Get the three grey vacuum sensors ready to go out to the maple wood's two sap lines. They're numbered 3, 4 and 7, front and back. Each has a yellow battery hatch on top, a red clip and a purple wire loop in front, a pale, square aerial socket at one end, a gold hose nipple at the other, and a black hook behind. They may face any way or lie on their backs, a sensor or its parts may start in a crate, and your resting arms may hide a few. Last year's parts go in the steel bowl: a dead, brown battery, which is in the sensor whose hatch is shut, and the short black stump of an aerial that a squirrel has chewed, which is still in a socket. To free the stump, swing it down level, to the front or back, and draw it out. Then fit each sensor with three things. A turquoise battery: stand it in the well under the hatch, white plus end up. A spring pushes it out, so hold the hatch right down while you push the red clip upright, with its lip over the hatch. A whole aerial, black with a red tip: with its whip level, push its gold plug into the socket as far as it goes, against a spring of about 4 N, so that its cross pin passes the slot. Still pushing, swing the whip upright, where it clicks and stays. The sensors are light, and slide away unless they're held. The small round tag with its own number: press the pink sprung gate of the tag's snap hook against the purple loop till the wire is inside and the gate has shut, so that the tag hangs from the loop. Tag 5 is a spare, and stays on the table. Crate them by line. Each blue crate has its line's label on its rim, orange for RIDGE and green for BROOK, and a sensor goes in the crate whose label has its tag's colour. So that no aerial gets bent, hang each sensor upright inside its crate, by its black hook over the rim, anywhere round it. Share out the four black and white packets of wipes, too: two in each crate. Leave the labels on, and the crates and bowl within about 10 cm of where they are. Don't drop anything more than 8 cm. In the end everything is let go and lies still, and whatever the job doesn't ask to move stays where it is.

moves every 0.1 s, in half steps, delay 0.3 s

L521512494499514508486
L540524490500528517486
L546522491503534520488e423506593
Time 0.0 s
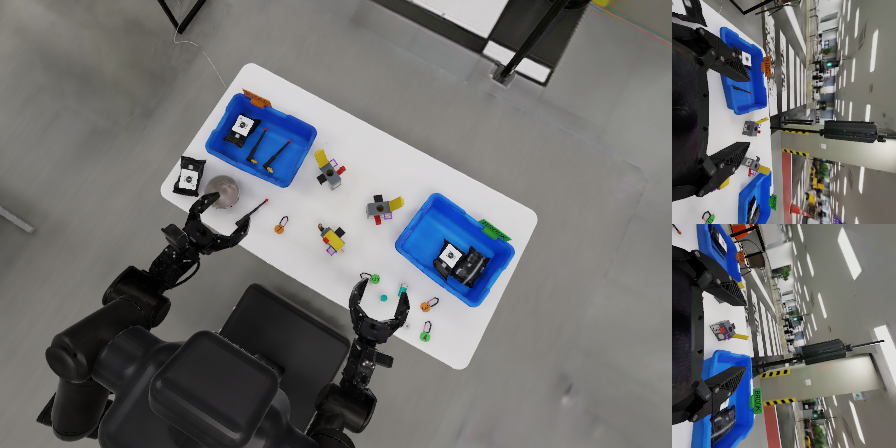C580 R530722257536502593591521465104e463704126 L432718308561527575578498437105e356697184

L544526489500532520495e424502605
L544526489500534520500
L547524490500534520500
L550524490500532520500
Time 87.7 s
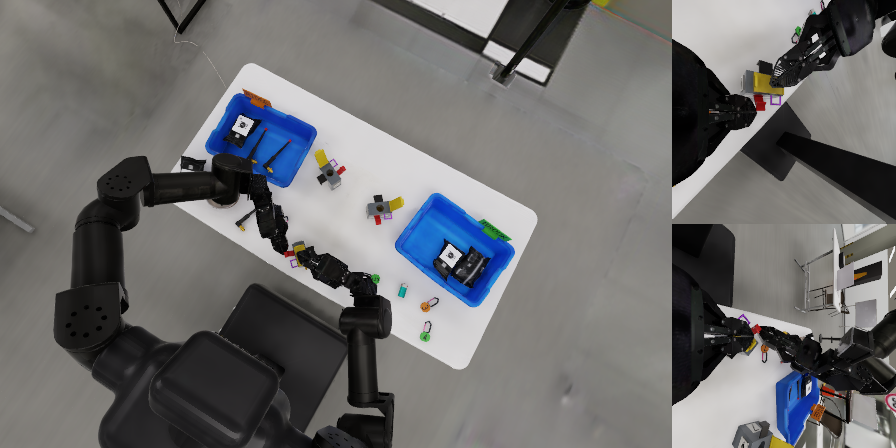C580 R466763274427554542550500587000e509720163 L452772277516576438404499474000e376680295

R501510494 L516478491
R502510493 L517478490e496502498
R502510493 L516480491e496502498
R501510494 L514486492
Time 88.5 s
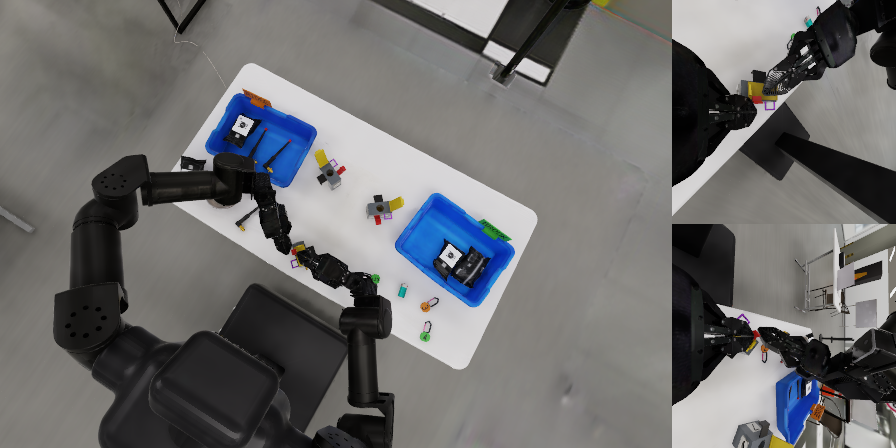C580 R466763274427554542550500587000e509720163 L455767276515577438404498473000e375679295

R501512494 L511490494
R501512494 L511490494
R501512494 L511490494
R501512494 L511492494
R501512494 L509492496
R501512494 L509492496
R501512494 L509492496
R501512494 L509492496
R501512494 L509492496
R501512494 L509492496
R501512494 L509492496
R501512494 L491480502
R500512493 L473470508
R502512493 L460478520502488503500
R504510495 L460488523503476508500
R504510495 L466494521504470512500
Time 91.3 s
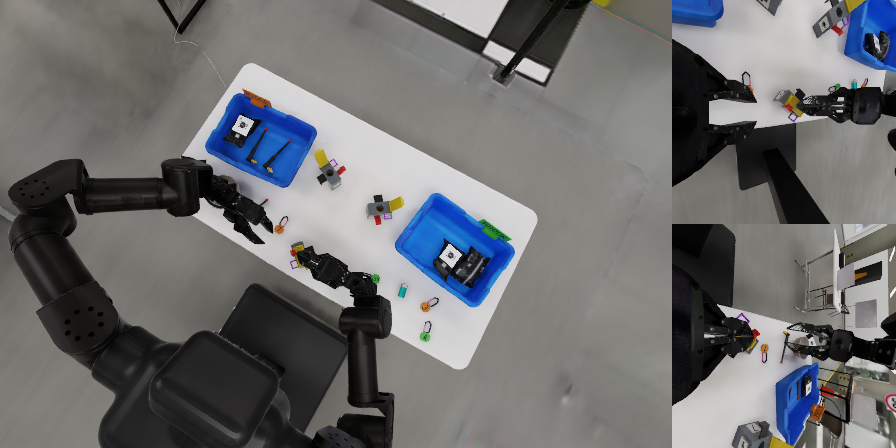C580 R466763274427554542550500587000e509720163 L440760288534586462446485417036e349664288

R504510495 L472506523504464515500
R504510495 L471506522504466515500
R504510495 L475506524502466513500
R504510495 L474508525502464513500
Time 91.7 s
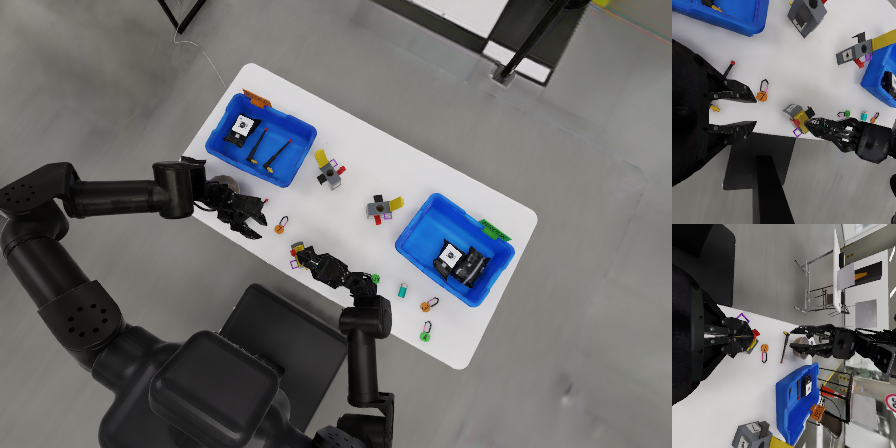C580 R466763274427554542550500587000e509720163 L436760293535590473471484406036e346663286

R504510495 L474508525504464515500
R504510495 L472508523504464515500
R504510495 L474510525502464513500
R504510495 L474512525502464513500
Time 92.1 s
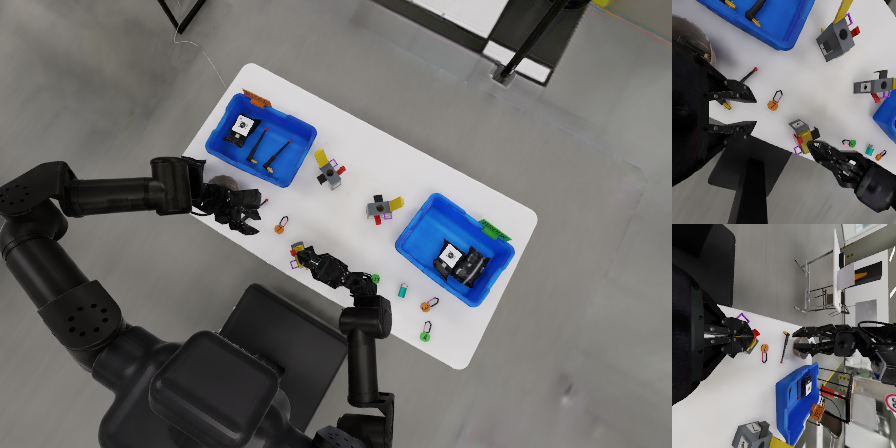C580 R466763274427554542550500587000e509720163 L432761298532593485498484401036e345662286

R504510495 L474512525502464513500
R504510495 L474514522502464513500
R504510495 L472516523502464513500
R504510495 L481512512500480510500
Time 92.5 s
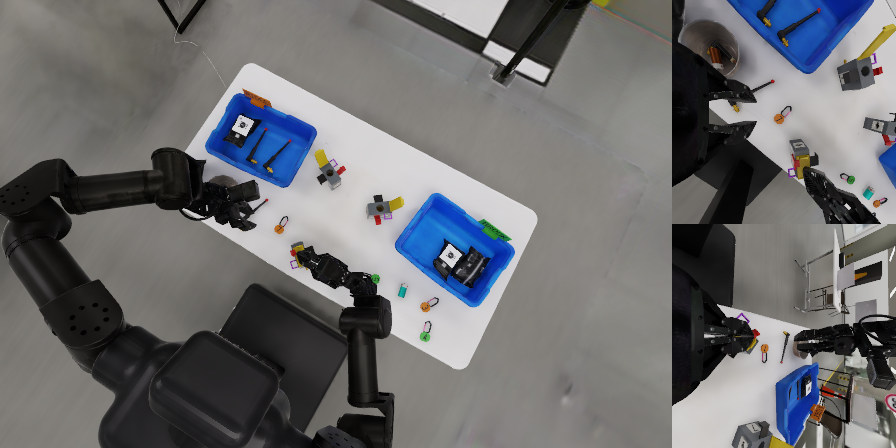C580 R466763274427554542550500587000e509720163 L428762303527596495525488404036e346663286

R504510495 L485512514500482507500e504516499
R504510495 L484514515502478509500
R504510495 L481516512500478510500
R504510495 L488510507499488506500
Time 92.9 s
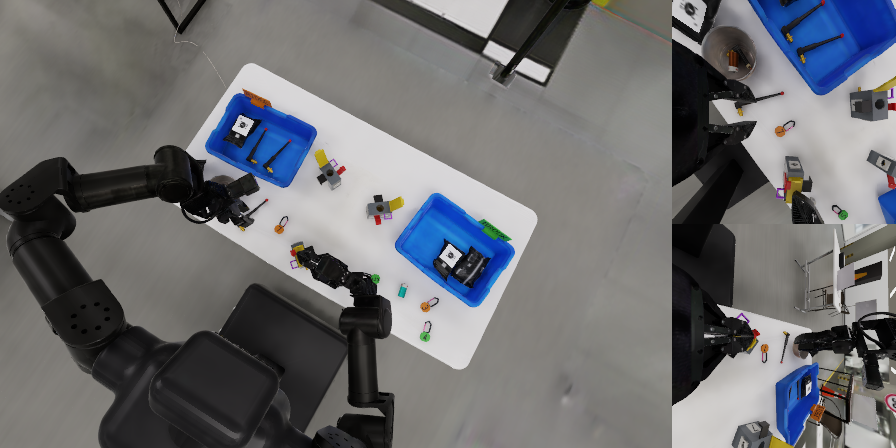C580 R466763274427554542550500587000e509720163 L425764306520598502545492411036e348665287

R504510495 L488510507501488504500
R504510495 L486514508500484507500
R504510495 L482518506499482508500
R504510495 L483518508500482507500
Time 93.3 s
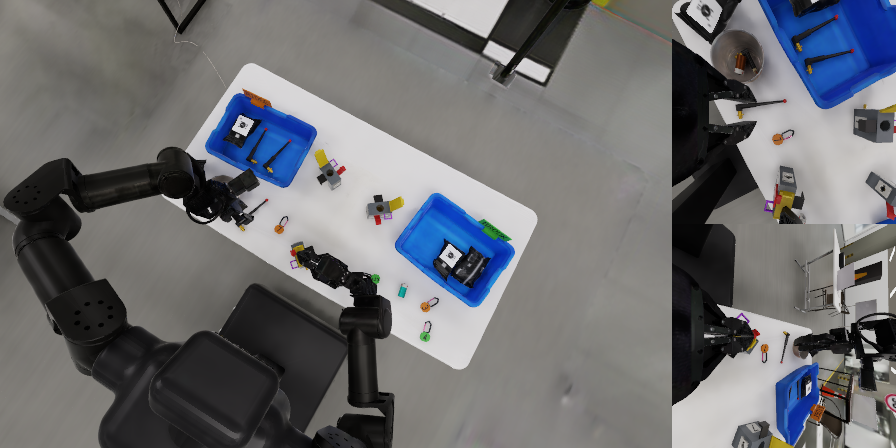C580 R466763274427554542550500587000e509720163 L424765308516599505556495417036e349667287

R504510495 L485512504501490504500
R504510495 L489508498
R504510495 L492506499
R504510495 L492506499
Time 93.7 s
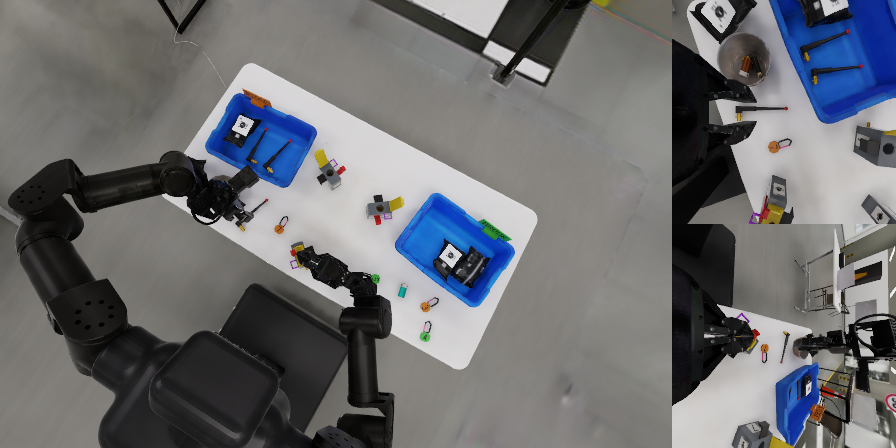C580 R466763274427554542550500587000e509720163 L422767310512599507565498424036e349668287

R504510495 L492506499
R504510495 L492506499
R504510495 L493504500
R504510495 L496502501
R504510495
R504510495
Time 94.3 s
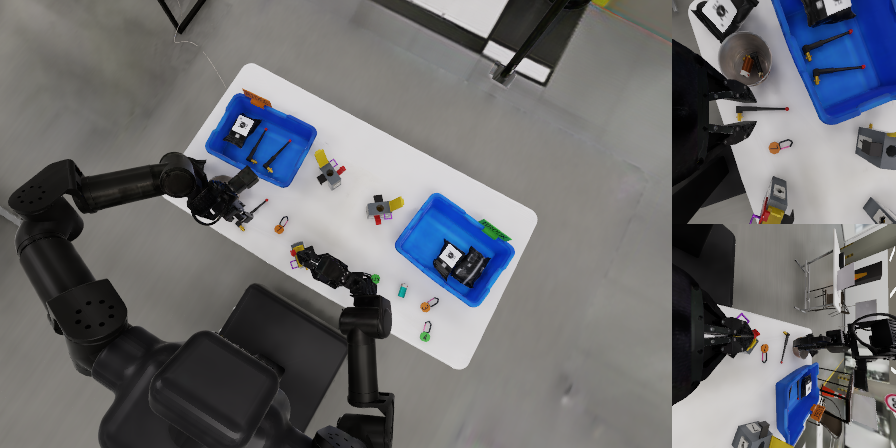C580 R466763274427554542550500587000e509720163 L422768310511599507565498424036e349668287

R504510495
R504510495
R504510495
R504510495 L497524502500500503500
R504510495 L497544502
R504510495 L499540498
R504510495 L500532500500500503500
R504510495 L502528503
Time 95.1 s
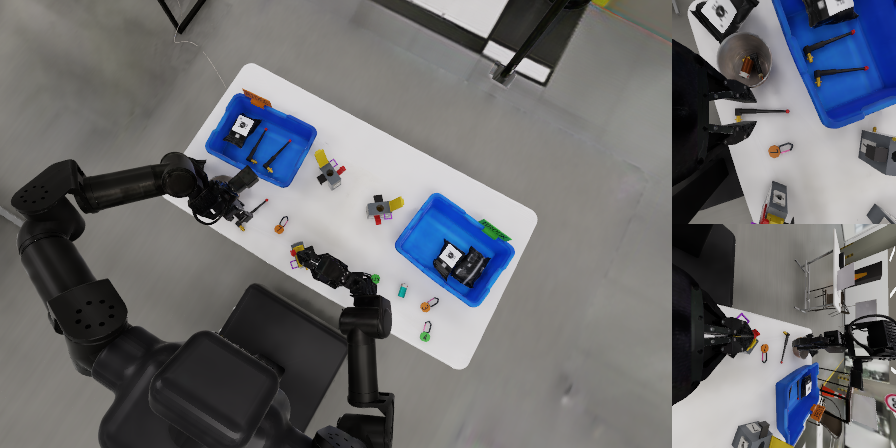C580 R466763274427554542550500587000e509720163 L421771311510599508565499424036e350669287

R504510495 L503526500
R504510495 L501520502
R504510495 L503516500
R504510495 L503514500501500502500
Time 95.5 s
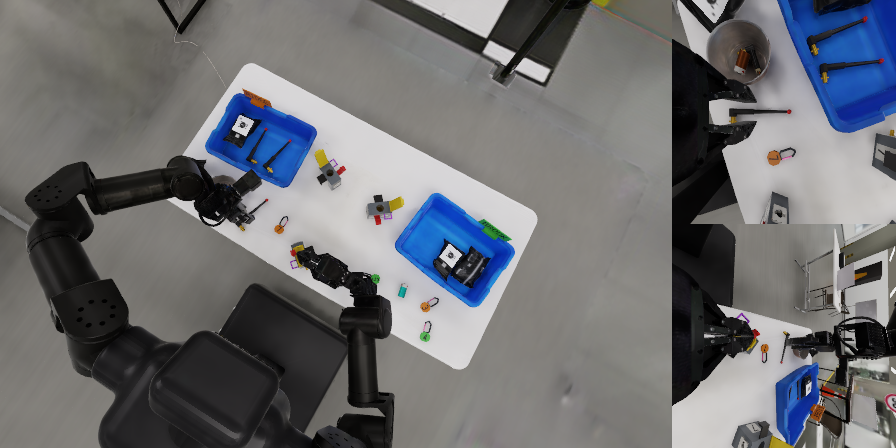C580 R466763274427554542550500587000e509720163 L420778311508599507565500424036e352673287

R504510495 L503510500
R504510495 L503510500
R504510495 L502512503
R504510495 L504512499
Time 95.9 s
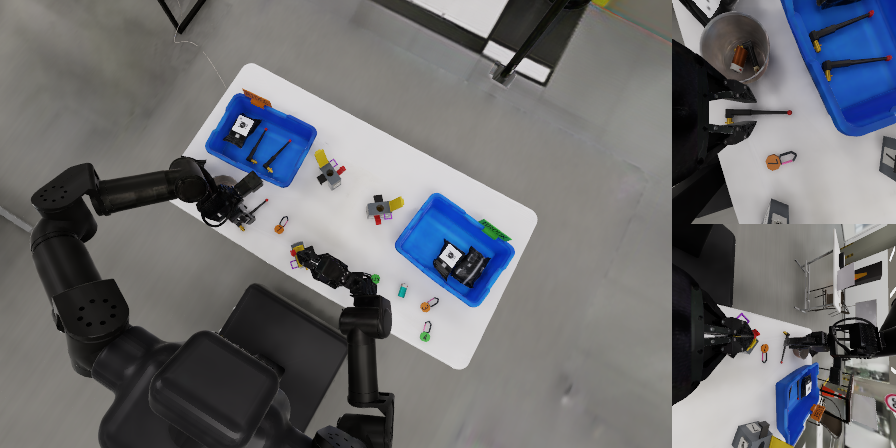C580 R466763274427554542550500587000e509720163 L420781311507599507565501424036e353674287

R504510495 L504506499499500498464
R504510495 L504502499499500498464
R504510495 L501500502500500500475
R504510495 L498502504501500502489
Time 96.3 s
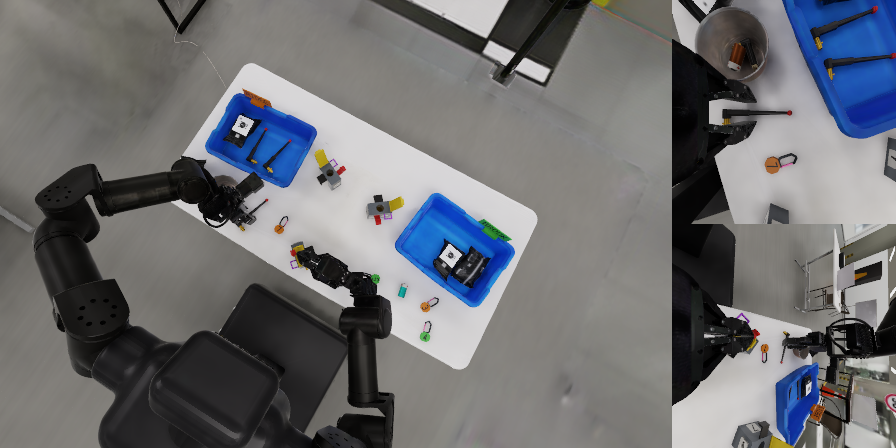C580 R466763274427554542550500587000e509720163 L420783311507599507565501424031e354675287

R504510495 L498502504501500502489
R504510495 L498502504503500500489
R504510495 L498502504
R504510495 L498502504
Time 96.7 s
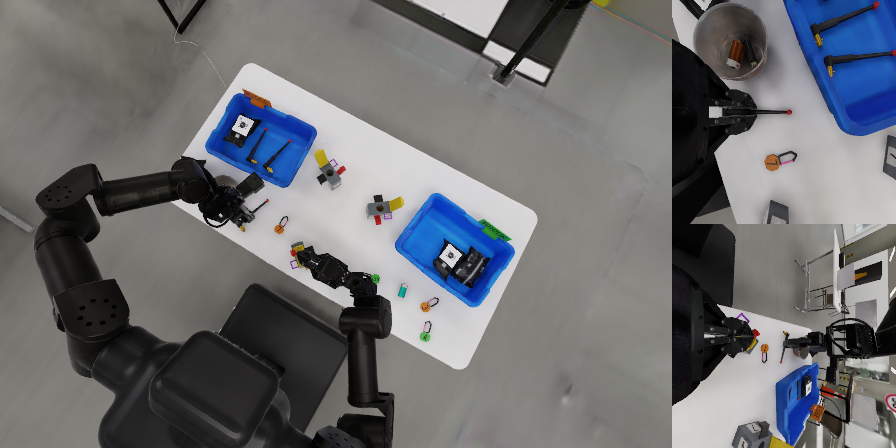C580 R466763274427554542550500587000e509720163 L421783310508599506565500424013e354675287

R504510495 L498502504
R504510495 L498502504
R504510495 L498502504
R504510495 L498502504
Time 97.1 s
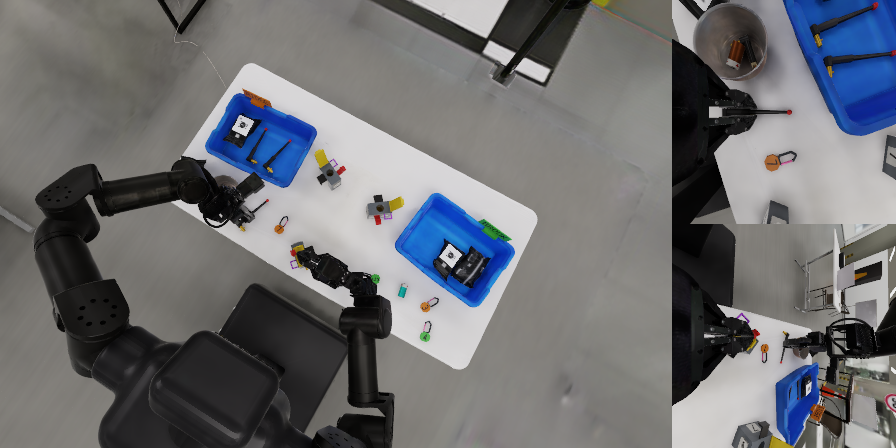C580 R466763274427554542550500587000e509720163 L421783310508599507565500424013e354675287

R504510495 L498502504
R504510495 L498502504
R504510495 L498502504
R504510495 L498502504
R504510495 L498502504
R504510495 L498502504
R504510495 L498502504
R504510495 L498468504
R504510495 L498432504
R504510495 L531428504502506499490
R504510495 L554446502502510499490
R504510495 L571466494500514497490
R504510495 L570476500502514496490
R504510495 L573484497500514497490
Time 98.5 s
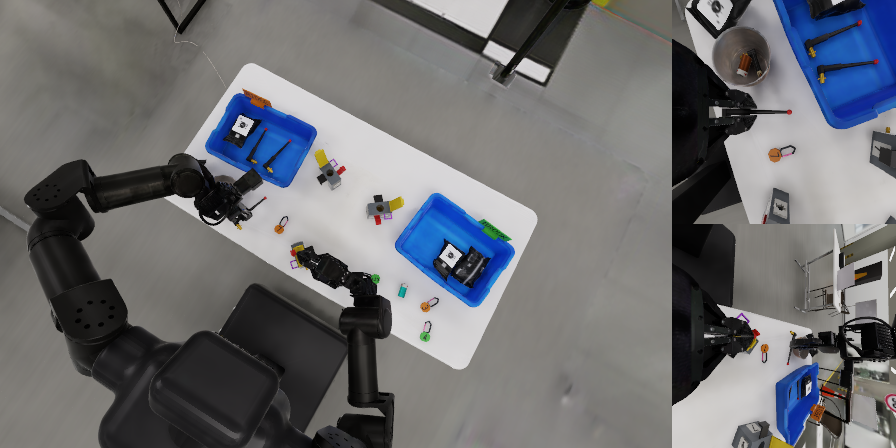C580 R466763274427554542550500587000e509720163 L422773310506600507564501423013e354672288

R504510495 L572490496502514499490
R504510495 L572494493502514499490
R504510495 L570496493502514499490
R504510495 L571498494502514499490
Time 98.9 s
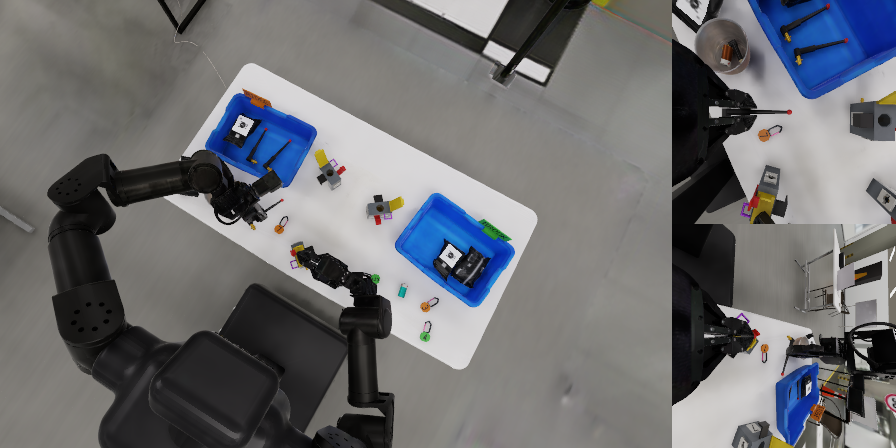C580 R466763274427554542550500587000e509720163 L436769309508599506555500417013e363675293

R504510495 L571500494502514499490
R504510495 L570502493500514500490
R504510495 L567504489500514500490
R504510495 L541502494502508499490
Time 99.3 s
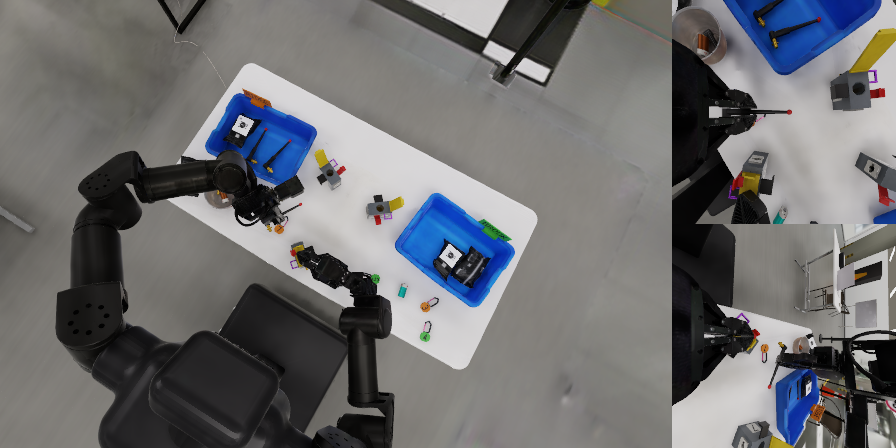C580 R466763274427554542550500587000e509720163 L451769307509599505546500411013e376678296

R504510495 L534504492500506497490
R504510495 L538508491500508500490
R504510495 L543506488500510500490
R504510495 L526502495
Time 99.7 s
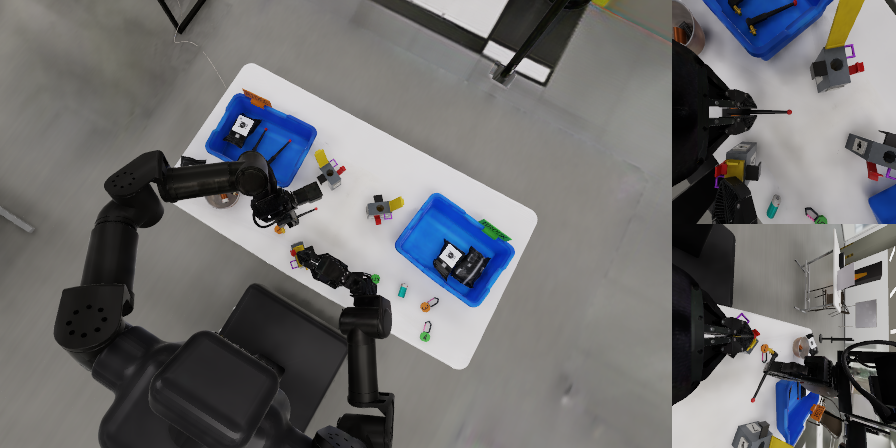C580 R466763274427554542550500587000e509720163 L461770305510599505539500408013e387680297

R504510495 L518504494
R504510495 L517508492502502499490
R504510495 L517508490e514490505
R504510495 L514508489500504500490e512488506
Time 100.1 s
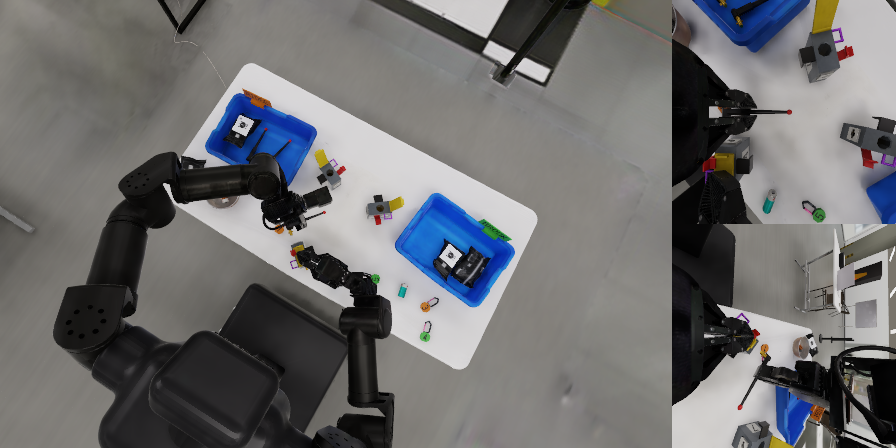C580 R466763274427554542550500587000e509720163 L467771303510599504535500406013e393681297

R504510495 L514502492
R504510495 L515504494
R504510495 L511506494500502500490
R504510495 L511504494
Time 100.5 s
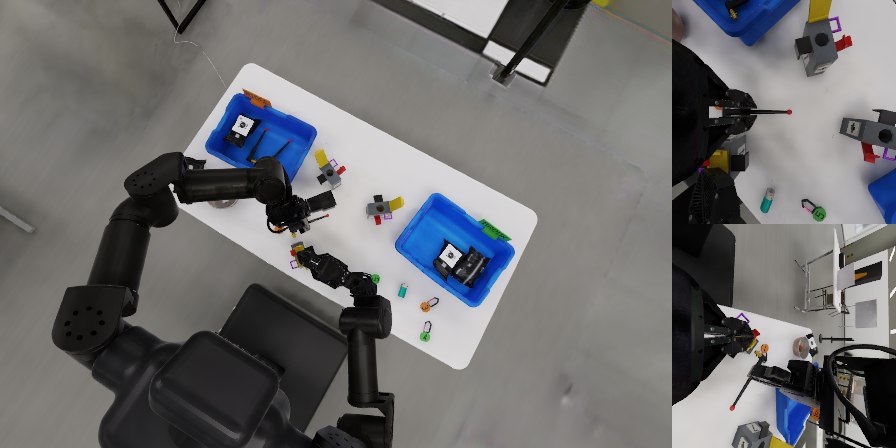C580 R466763274427554542550500587000e509720163 L470773300510599504533500406013e395680297

R504510495 L506502495
R504510495
R504510495
R504510495
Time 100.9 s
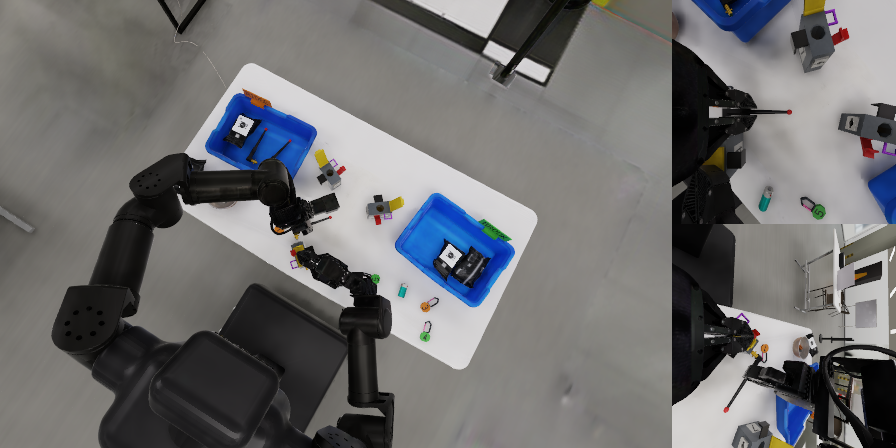C580 R466763274427554542550500587000e509720163 L472774299510599504532500405013e397681296

R504510495
R504510495
R504510495
R504510495
R504510495
R504510495
R504510495
R504510495
R504510495
R504510495 L497498492498500497490
R504510495 L494496485495498496490
R504510495 L495496484
R504510495 L504496485
R504510495 L506498485
R504510495 L508498484
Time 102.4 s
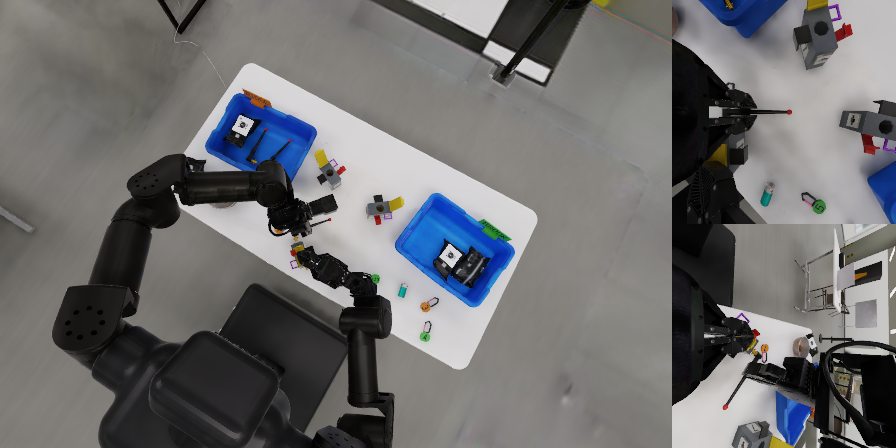C580 R466763274427554542550500587000e509720163 L471774297511599502533498406013e396681296

R504510495 L507498482
R504510495 L506498481
R504510495 L505500486
R504510495 L506500481
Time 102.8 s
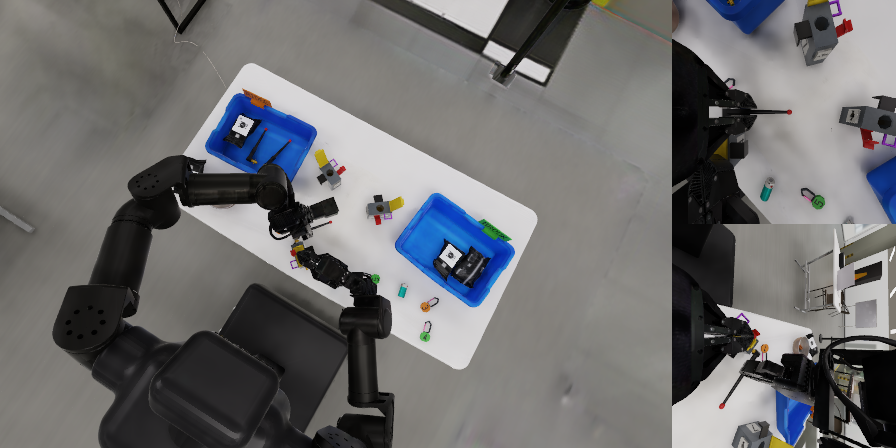C580 R466763274427554542550500587000e509720163 L472774295512599502533498406013e396682296

R504510495 L507500480
R504510495 L506500481
R504510495 L505500484
R504510495 L505500486
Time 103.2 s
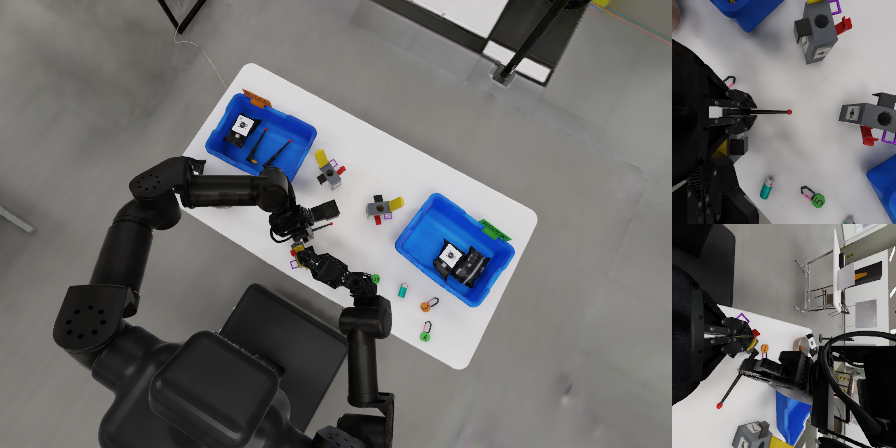C580 R466763274427554542550500587000e509720163 L473774294511599503534499406013e396682296

R504510495 L503500488
R502510493 L503500488
R504510495 L503500488
R504510495 L503500490
R502510496 L501498492
R502510496 L501498494
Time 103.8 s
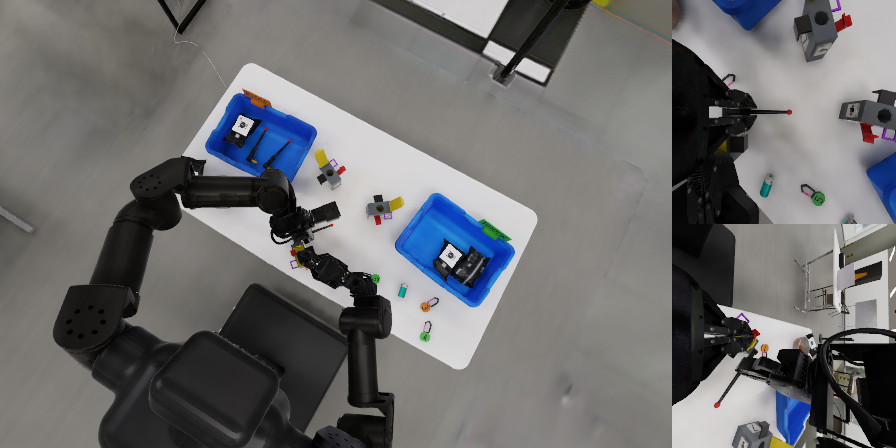C580 R466763274427554542550500587000e509720163 L473774293511599503533499406013e396683296

R504510495
R504510495
R502510496
R502510496
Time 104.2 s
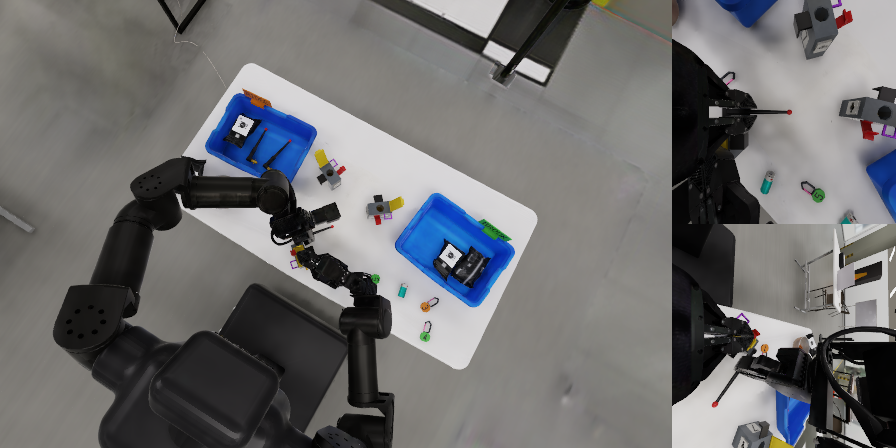C580 R466763274427554542550500587000e509720163 L473774292512599502533498406013e394683295

R504510495
R504510495 L500492500505500484490
R502510496 L499486498510500467490
R502510496 L498484497511498462490
R504510495 L496484498512500463490
R504510495 L495484496512500463490
R502510496 L492484496512500463490
R501510494 L492484496512500463490
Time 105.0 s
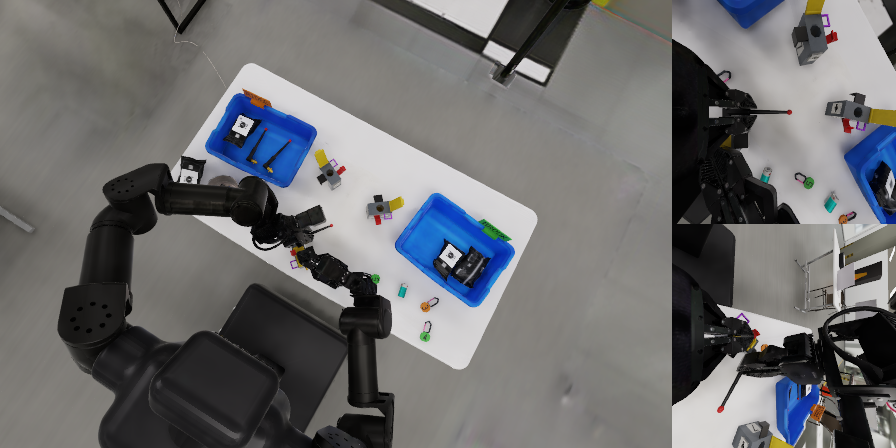C580 R466763274427554542550500587000e509720163 L473771292533594509533498406013e379684293

R501510494 L491486494512500463490
R502510496 L489486496512498463490
R501510494 L488488494514498465490
R501510494 L487488492514500465490
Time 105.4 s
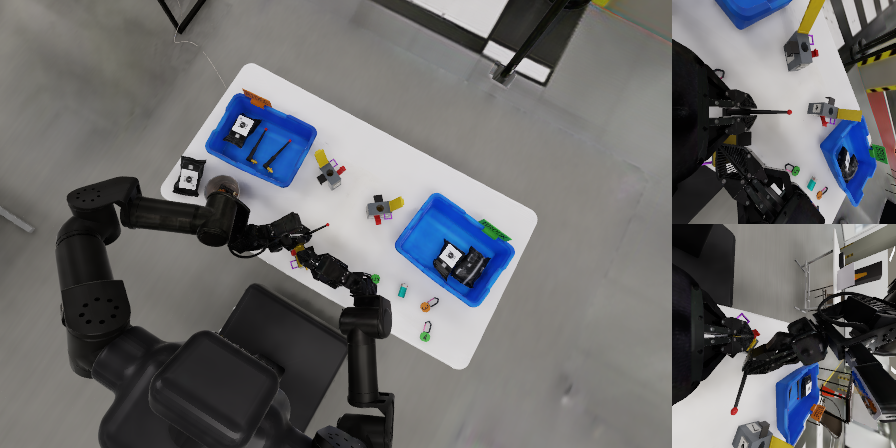C580 R466763274427554542550500587000e509720163 L472767291558580517532497405013e360683287

R501510494 L485488494512500463490
R501510494 L485492494512500463490
R501510494 L485492494514500465490
R501510494 L484494495514500465490
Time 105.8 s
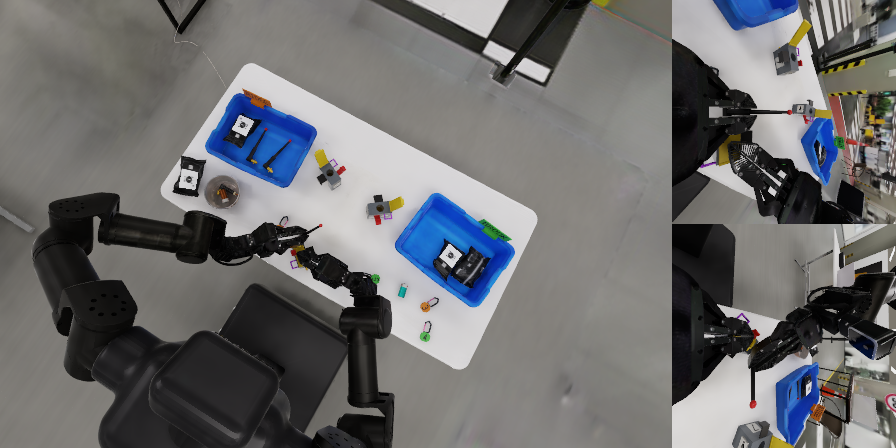C580 R466763274427554542550500587000e509720163 L470764291577559525532498405013e349683279

R501510494 L484494495514500465490e500546460
R502510496 L485496494514500465490e508554457
R502510496 L485496494513500468490
R501510494 L489498496509502478490
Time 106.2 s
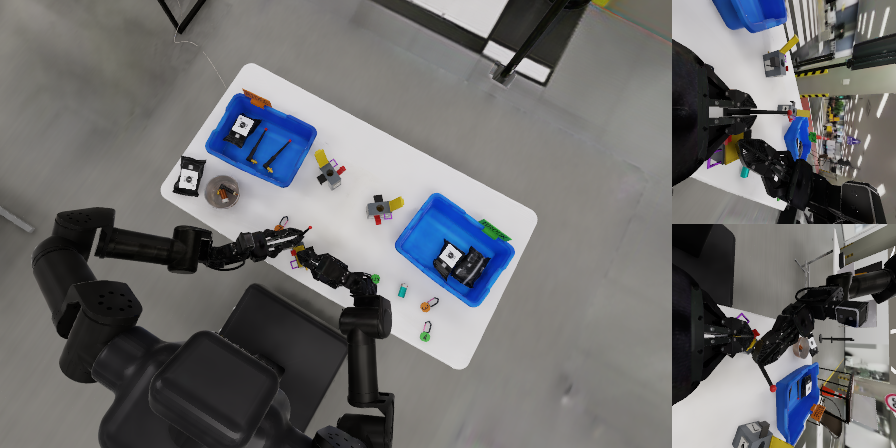C580 R466763274427554542550500587000e509720163 L468762290589534529532497405013e346688273

R501510494 L489498496509502478490
R502510496 L486496495514500472490
R502510496 L489498496512500479490
R504510495 L494500499507502490490
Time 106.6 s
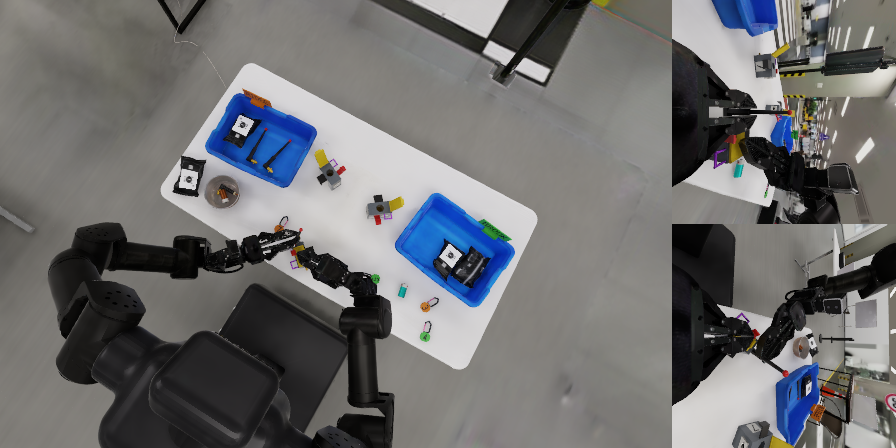C580 R466763274427554542550500587000e509720163 L465761289594510531532497405013e350698265

R504510495 L497500502504502495490
R502510496 L498500501503500498514
R502510496 L499500498503500500510
R504510495 L497500500503502500508
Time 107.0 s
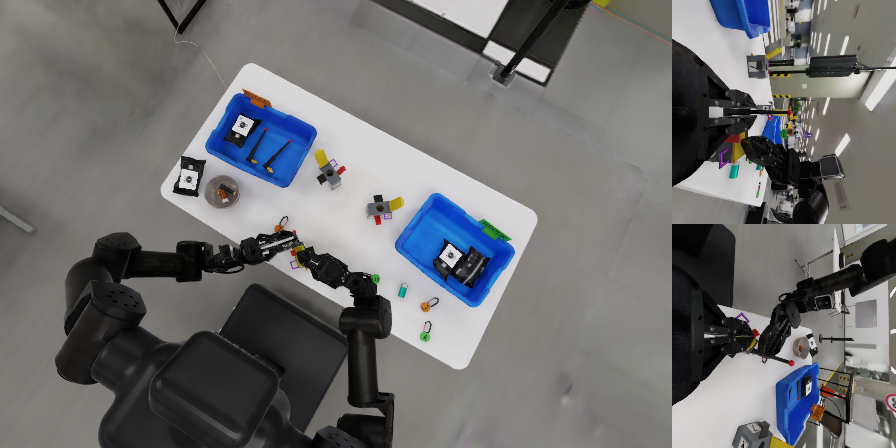C580 R466763274427554542550500587000e509720163 L463761289595499532532497405013e355705261

R502510496
R502510496
R504510495
R504510495
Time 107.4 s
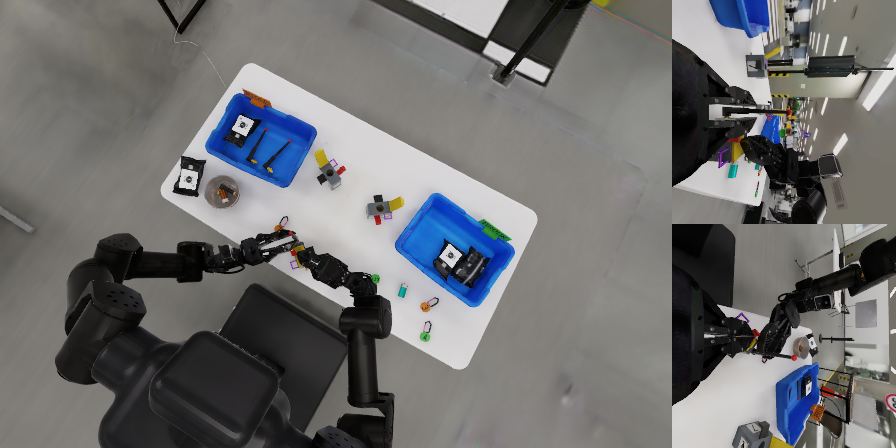C580 R466763274427554542550500587000e509720163 L463760288595498531531497405021e355706260

R502510496
R502510496
R504510495
R504510495
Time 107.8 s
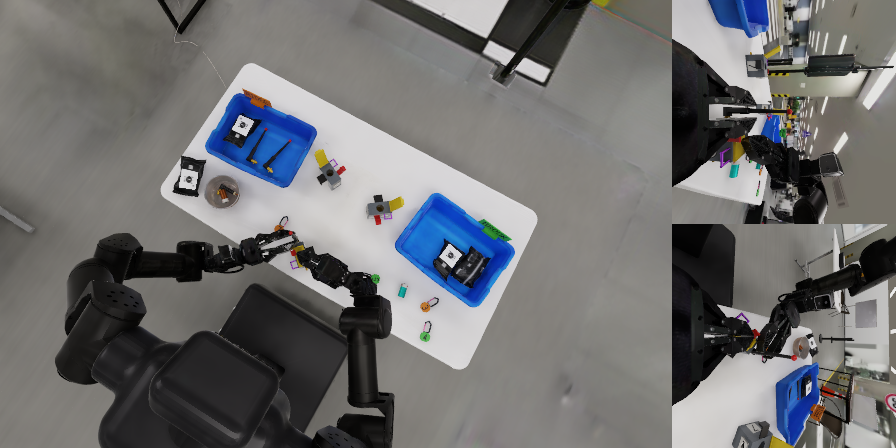C580 R466763274427554542550500587000e509719162 L463761288595498531531498405022e354705261

R502510496
R502510496
R504510495
R504510495
R502510496
R502510496
R502510496
R504510495
R504510495
R505486494 L480494493
R510462493500500500500 L459486486
R528454481510494490500 L445484476497498502479
R546462471516490481500 L444482472498500504479
R555480464516488475500 L470484463493500518487
R556490461518486471500 L494486459487498532500
R559496458518486471540 L514476452485502534500
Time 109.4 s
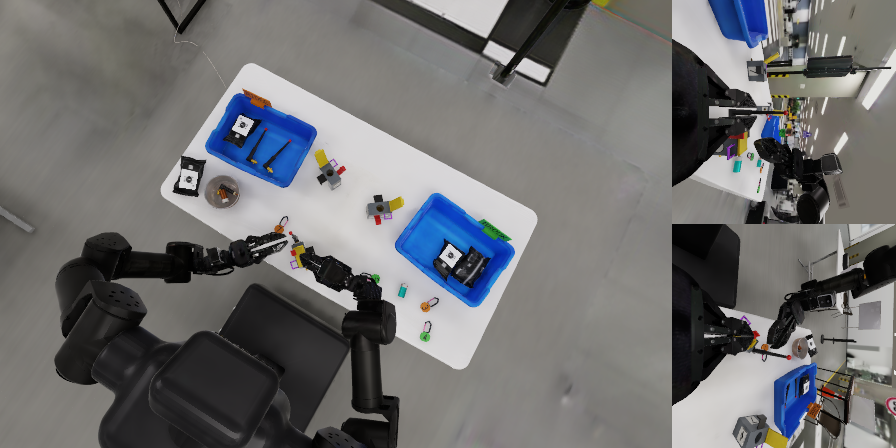C580 R470757271429557542548495588000e512718159 L455757286595498531531499405007e349700261

R558498461517484472540 L522478456486502535500
R558502461516484471540 L530480460486500535500
R558502461516484471526 L534482459485500534500
R556502458514482472514 L536490465488500534500
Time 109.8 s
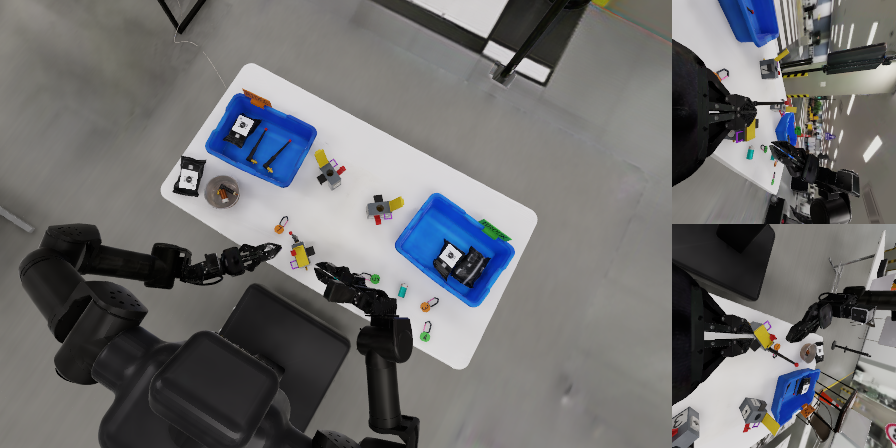C580 R482756263437565543535475590017e521712150 L453756279592524531532500405000e339685266

R557502460514482472506 L541494474488500534500
R557504460514482472500 L529490486493500518500
R557506460511480472500 L518484494
R557506460511480472500
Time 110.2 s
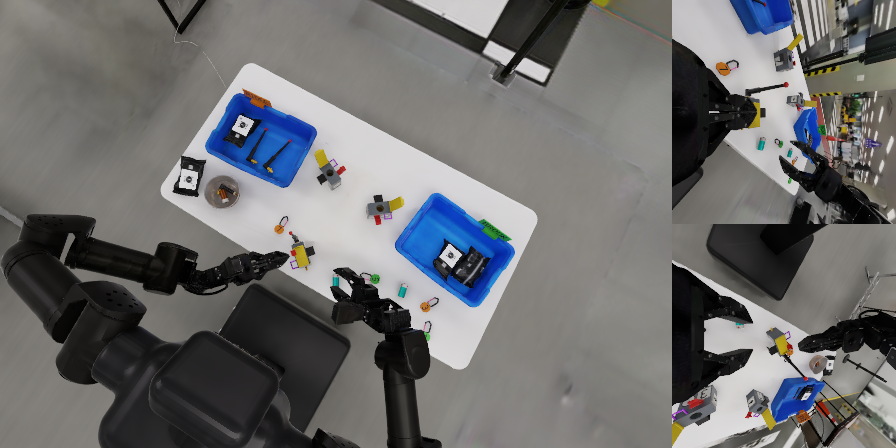C580 R495756255447573543516459590050e529704143 L458757272581552528533500406000e337677270

R560508460511480472500 L502500496
R559510458508478471500 L500500497
R557508460507478472500
R557508460507480472500
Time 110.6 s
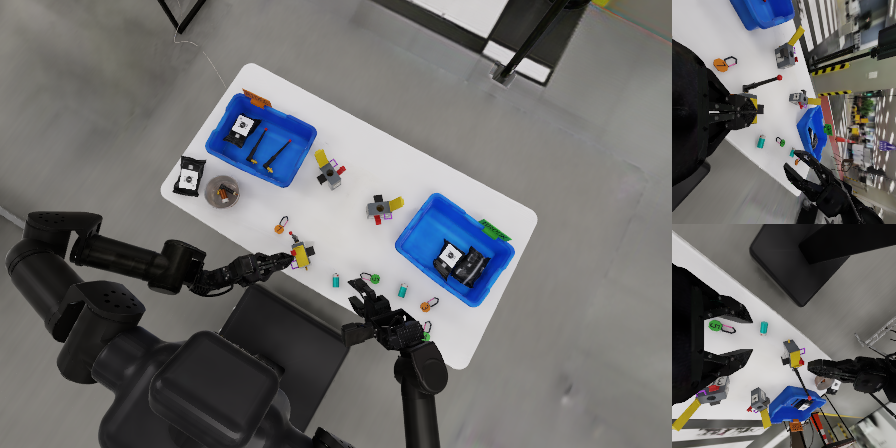C580 R507758246457579543493450586051e536693137 L461755271579555527533500406000e338678272

R559510458507478472500
R556510458504476472500
R557512460504478472500
R554512459504478472500
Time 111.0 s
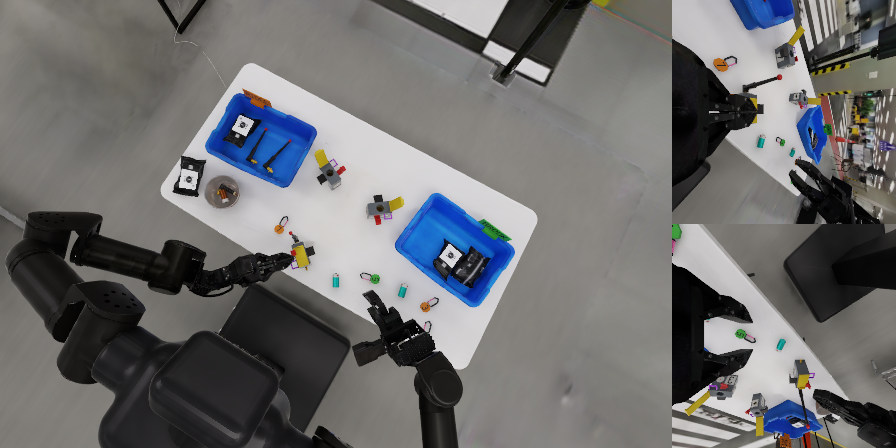C580 R519760238468585542469449580051e542683133 L461755271579555527533500406000e338678272

R553512458502476473500
R553510460501476474500
R557512460500476473500
R554514459498476474500
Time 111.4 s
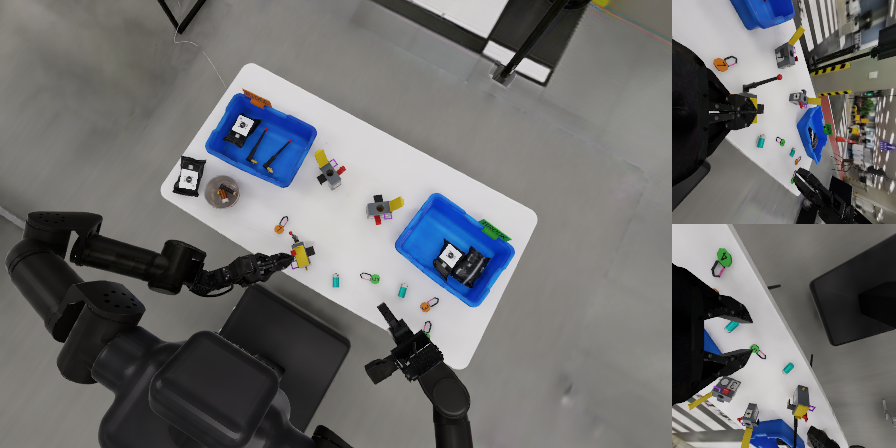C580 R532763230480589540445456571051e545673130 L461755271579555527533500406000e338678272

R553514460499476476500
R554514462499476476500
R554516462496476475500
R549516466496478478500
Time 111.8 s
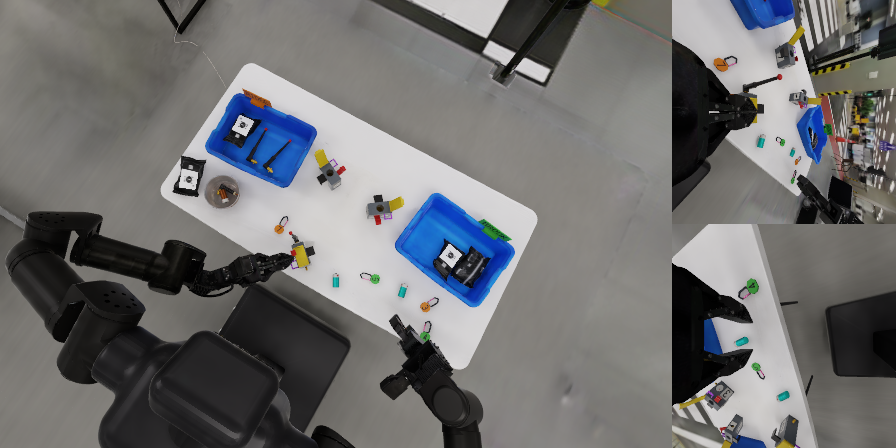C580 R544766221491592537425469559051e546668128 L461755271579555527533500406000e338678272

R538514471497482482500
R528512477496486485500
R510506487497492492500
R508506491498492494500
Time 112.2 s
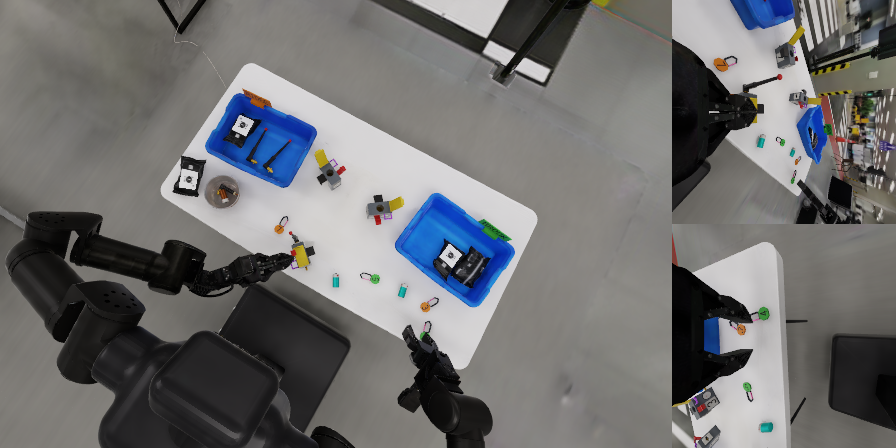C580 R556769214502594535412485545051e544667125 L461755271579555527533500406000e338678272

R516506491500490493500
R513508490498492494500
R511506492498494494500
R507506492499494496500
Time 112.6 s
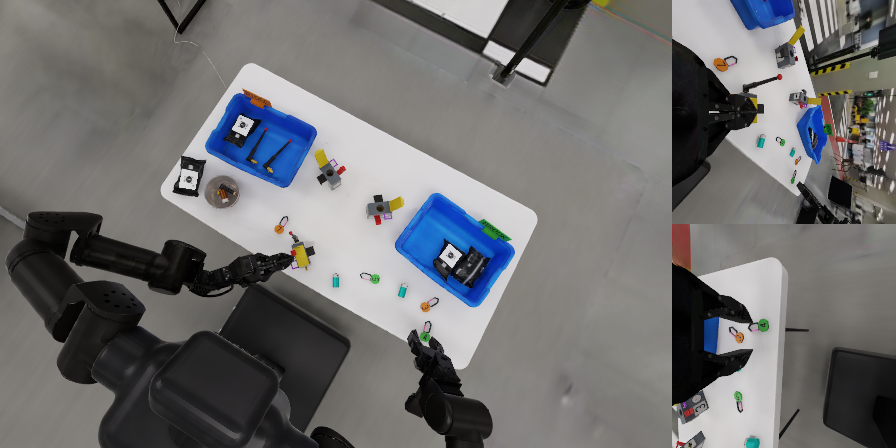C580 R560771211507594533408493539051e544666125 L461755271579555527533500406000e338678272

R507506492499496496500
R508504494499496496500
R507506492499494496500
R502504496
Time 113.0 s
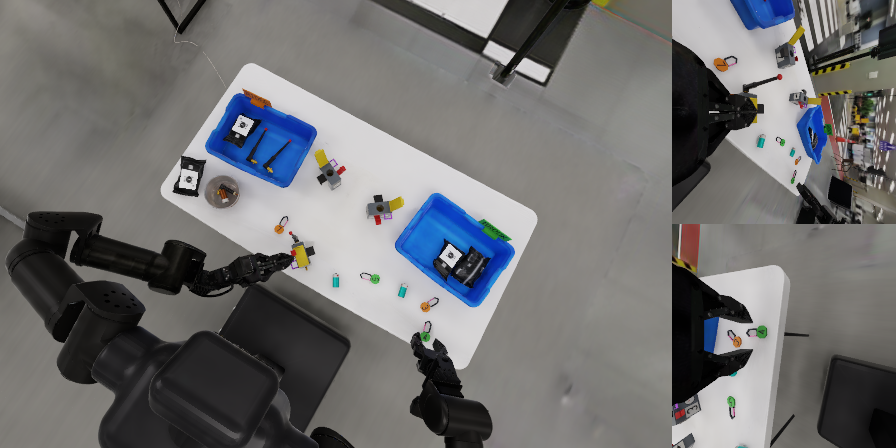C580 R563773209510594533406498534051e544666124 L461755271579555527533500406000e338678272

hold
R497498502
R497498502
hold
